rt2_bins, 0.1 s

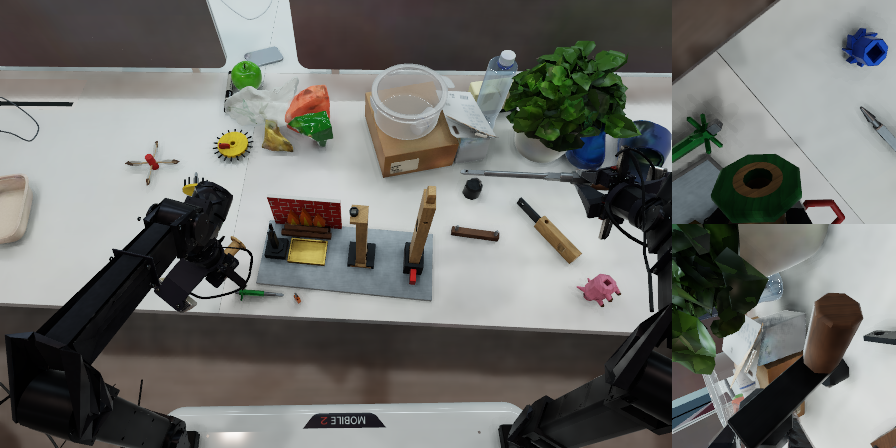R 426 -442 184, 81 25 -53, -54 -2 -84, 22. L 309 242 103, 14 12 -98, 59 78 18, 21. Camera -20 -14 863, 48 3 -88, -2 -100 -4

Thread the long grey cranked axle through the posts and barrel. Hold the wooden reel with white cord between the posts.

0 121 131 131 130 124 129 253 127 116 130 130 127 117 255
